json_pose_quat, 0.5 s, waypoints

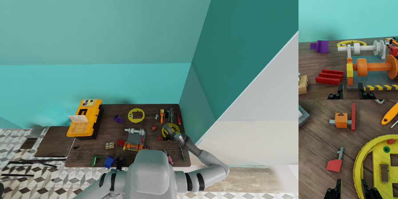R 393 -153 61, 41 35 -84, 60 -80 -5, 37. L 214 258 77, 99 -13 0, -13 -99 0, 27. Camera -48 -1 1192, 64 1 -77, 0 -100 -1
{"right": {"position": [0.393, -0.153, 0.061], "rotation": [0.110, -0.913, -0.296, -0.258], "gripper": 0.037}, "left": {"position": [0.214, 0.258, 0.077], "rotation": [0.049, 0.705, -0.046, 0.706], "gripper": 0.027}}

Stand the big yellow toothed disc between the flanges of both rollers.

{"right": {"position": [0.400, -0.164, 0.052], "rotation": [0.077, -0.923, -0.286, -0.247]}, "left": {"rotation": [0.049, 0.705, -0.045, 0.706], "gripper": 0.028}}
